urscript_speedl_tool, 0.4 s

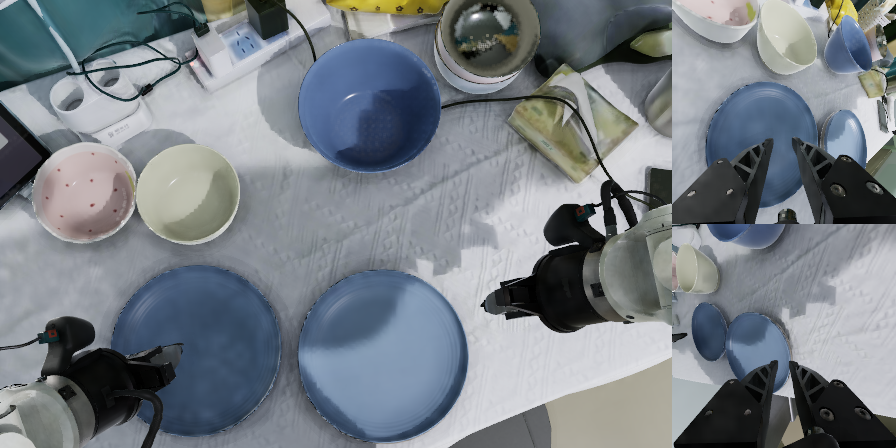R 176 853 113, -51 86 -2, 85 51 13, 17. L -187 876 66, 43 80 41, 85 -51 12, 24. Camera 965, 0 97 24, 100 0 0

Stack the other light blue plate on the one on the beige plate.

speedl(in_tool([0.000, 0.000, 0.000, 0.00, 0.00, 0.00]), a=5) # right
rq_move(199) # right
speedl(in_tool([-0.002, -0.176, -0.062, 0.01, -0.15, -0.08]), a=5) # left
rq_move(180) # left
